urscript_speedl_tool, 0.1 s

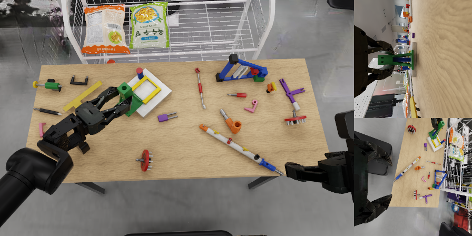R 319 651 160, -9 91 41, 97 0 22, 94. L -160 754 395, 66 26 71, -73 1 68, 32. Camera 846, 0 92 38, 100 0 0

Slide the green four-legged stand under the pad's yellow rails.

speedl(in_tool([0.000, 0.000, 0.000, 0.00, 0.00, 0.00]), a=5) # right
rq_move(0) # right
speedl(in_tool([-0.010, 0.000, 0.014, 0.00, 0.00, 0.00]), a=5) # left
rq_move(255) # left
